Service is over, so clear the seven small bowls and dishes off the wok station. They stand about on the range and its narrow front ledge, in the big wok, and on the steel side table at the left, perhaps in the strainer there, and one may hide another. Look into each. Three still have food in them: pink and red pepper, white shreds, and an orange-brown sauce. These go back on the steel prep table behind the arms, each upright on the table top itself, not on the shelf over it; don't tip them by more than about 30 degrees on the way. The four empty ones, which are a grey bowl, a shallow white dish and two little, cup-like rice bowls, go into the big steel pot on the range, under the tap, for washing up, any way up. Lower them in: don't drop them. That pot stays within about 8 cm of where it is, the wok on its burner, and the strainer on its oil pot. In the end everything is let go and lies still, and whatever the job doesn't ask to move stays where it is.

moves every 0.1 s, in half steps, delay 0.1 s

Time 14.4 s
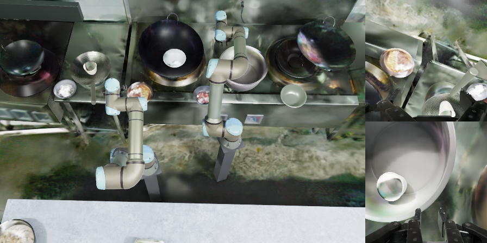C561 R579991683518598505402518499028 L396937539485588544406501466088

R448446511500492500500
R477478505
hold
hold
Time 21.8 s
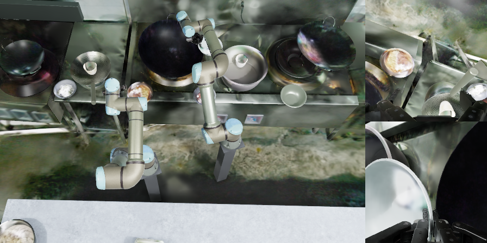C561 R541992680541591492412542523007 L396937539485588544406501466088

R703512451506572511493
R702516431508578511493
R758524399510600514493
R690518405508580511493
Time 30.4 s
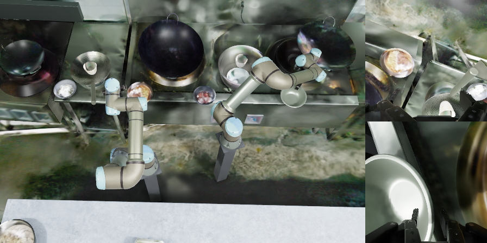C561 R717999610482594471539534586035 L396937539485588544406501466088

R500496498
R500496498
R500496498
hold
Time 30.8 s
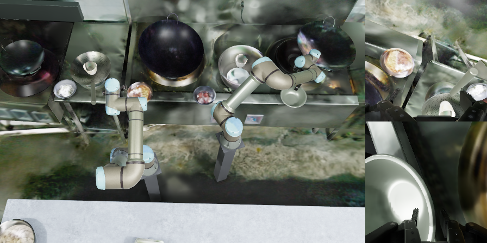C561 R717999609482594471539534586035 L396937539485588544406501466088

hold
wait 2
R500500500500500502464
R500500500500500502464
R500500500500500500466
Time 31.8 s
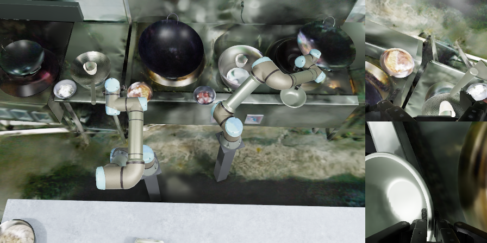C561 R717999609482594471539534586010 L396937539485588544406501466088

R500460502
R482430513494506499490
R466410527488510500490
R447402543488514500490
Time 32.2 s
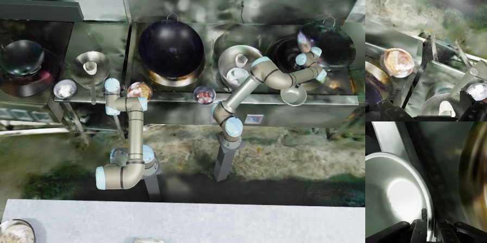C561 R715999610481593469540536584010 L396937539485588544406501466088

R441404546490512499490
R436406551494512499490
R436406551494512499490
R436408551498512500490
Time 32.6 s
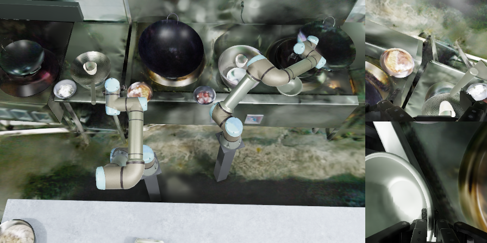C561 R705999618478591465547541578010 L396937539485588544406501466088

R436408551498512500490
R459440534500506500490
R482470515
hold
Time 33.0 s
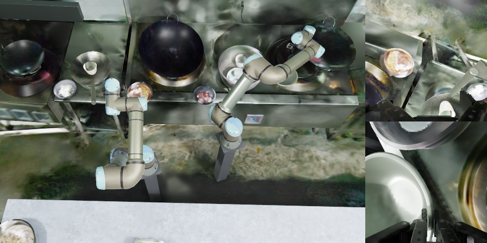C561 R695994626476591466551542575010 L396937539485588544406501466088

hold
hold
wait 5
R473506520500504500490
R403520569502510498490
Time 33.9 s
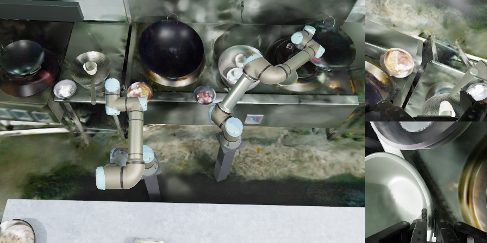C561 R695994626476591466551542575010 L396937539485588544406501466088

R308538625507518497490
R227548652508524499490
R305532601506518501490
R300530582504518503490
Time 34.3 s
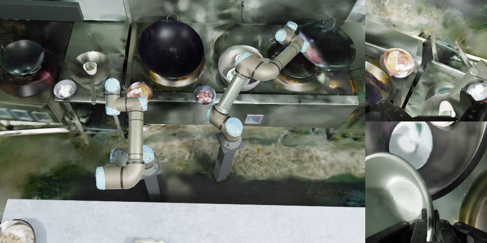C561 R661999646474592471559539570010 L396937539485588544406501466088

R309526563502516502490
R295528559501516504490
R403510524500508502490
R477504507
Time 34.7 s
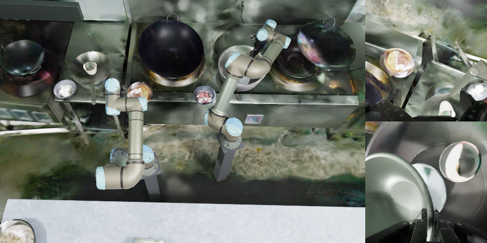C561 R629999657469592475565539565010 L396937539485588544406501466088

hold
hold
hold
R501544504
R503634507
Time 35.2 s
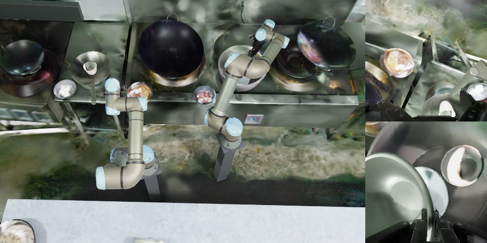C561 R628999657469592475566539565010 L396937539485588544406501466088

R502714502
R497700495
R495608493
R499530496
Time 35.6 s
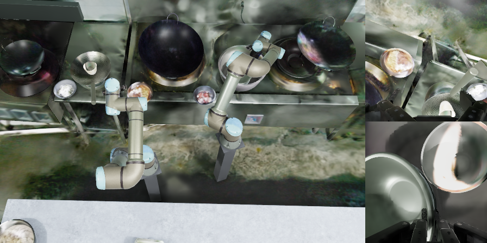C561 R628999657469592475566539564010 L396937539485588544406501466088

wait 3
R500504500
R500504500
R500506500
R500508500
R500508500
R500508500
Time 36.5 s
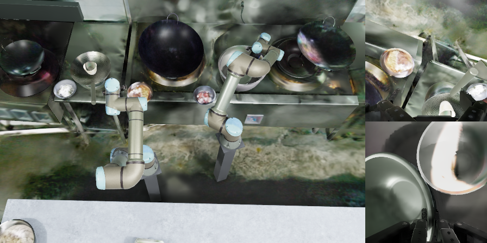C561 R628999657469592475565539564010 L396937539485588544406501466088

R500506500
R500506500
R500506500
R500508500
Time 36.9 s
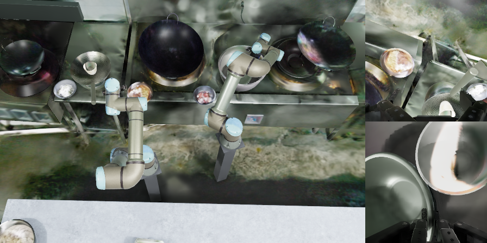C561 R628999657469592475565539564010 L396937539485588544406501466088

R500508500
R500508500
R500508500
R500500500
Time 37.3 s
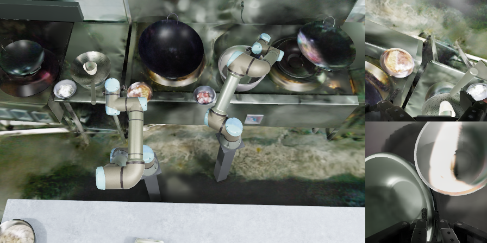C561 R628999657469592475566539565010 L396937539485588544406501466088

R500500500
R500498500
hold
hold
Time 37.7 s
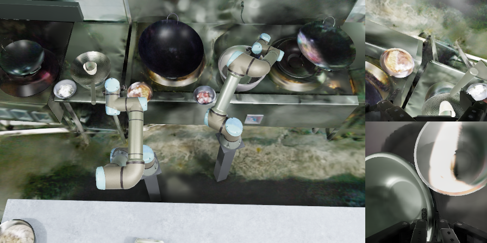C561 R628999657469592475565539564010 L396937539485588544406501466088

hold
hold
R500500500500500500526
R500498500500500500526
R502496500500500500526
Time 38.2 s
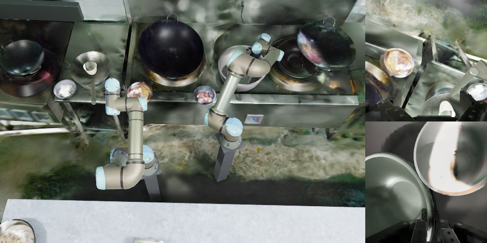C561 R628999657469592475565539564015 L396937539485588544406501466088

R502494502500500500515
R507478507
R513462510
R503428505500504500500
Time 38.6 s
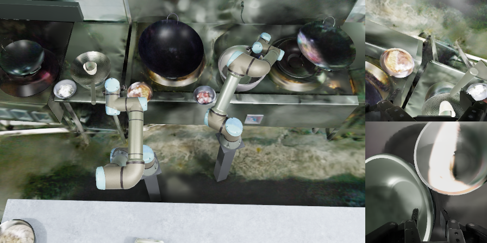C561 R628999658469592475565540564036 L396937539485588544406501466088

R490404497502506498500
R460394484502502498500
R441404475502496500500
R426412469500492500500
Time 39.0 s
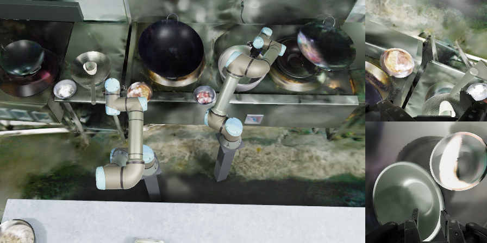C561 R625999657469592476567539564036 L396937539485588544406501466088

R426412467500492500500
R424410469500490500500
R426410467500490500500
R426412467500490500500
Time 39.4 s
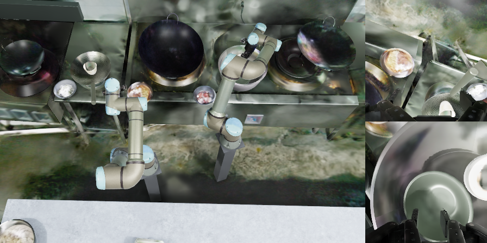C561 R612999651471592474563539567036 L396937539485588544406501466088

R426412467500490500500
R426412467500488500500
R426410469500488500500
R453442479502492500500
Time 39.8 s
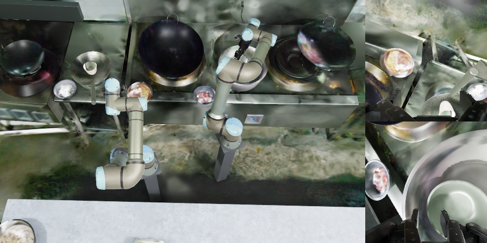C561 R599991645472592472558540571036 L396937539485588544406501466088

R479472491
hold
hold
hold
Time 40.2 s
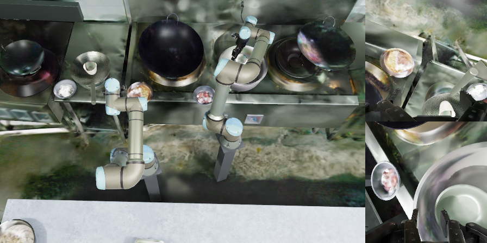C561 R595986643473592471557539573036 L396937539485588544406501466088

R481516495500496500500
R429562475498490502500
R363622443495478505500
R316662402491472507500
R311668373491468507500
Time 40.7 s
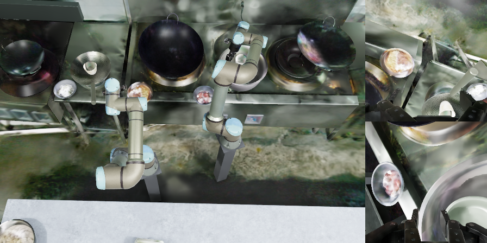C561 R580999637474591467550542576036 L396937539485588544406501466088

R338644363491474505500
R392596395495482503500
R451544446498492502500
R488510488
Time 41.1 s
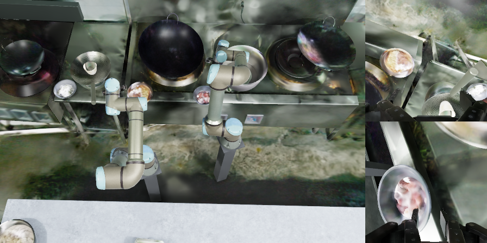C561 R554999616476588459537547580036 L396937539485588544406501466088

hold
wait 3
R494528489
R485574467499500496500
R478594456
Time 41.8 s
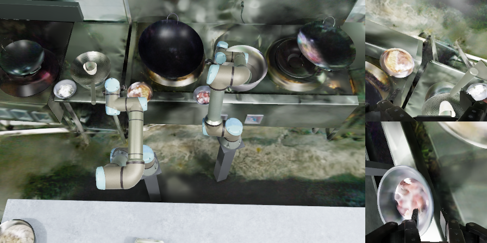C561 R552999615477588459536547581036 L396937539485588544406501466088

R486562470
R496520489
hold
hold
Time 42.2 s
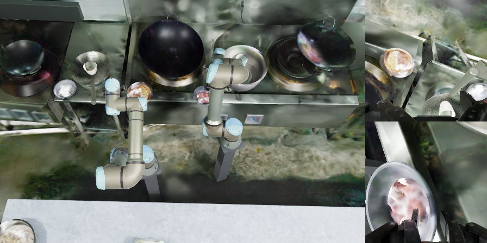C561 R550999610478589459537546580036 L396937539485588544406501466088

hold
R500502498500500500464
R500500498500500500464
R500500500500500500465
R500500500500500500481
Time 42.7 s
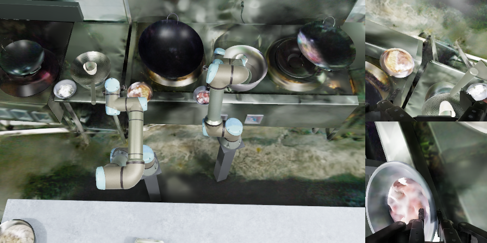C561 R550999610478588459537547580015 L396937539485588544406501466088

R500500502500500500488
R500500502500500500488
R500480502500500500488
R500460500
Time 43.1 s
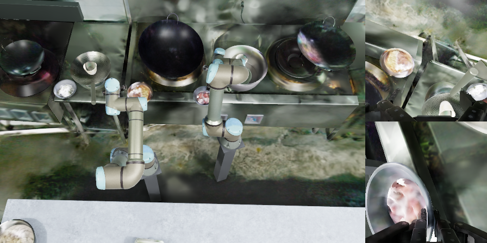C561 R550999610478588459537547580012 L396937539485588544406501466088

R500418498485500504490
R500392498473500508490
R500374500477500507490
R500378500490500502490
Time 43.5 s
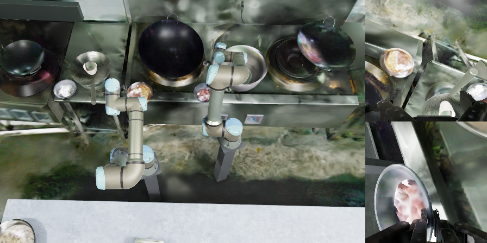C561 R550999610476583450536555575011 L396937539485588544406501466088

R527388508500498500490
R556398516
R580408522500496500490
R582408522500496500490
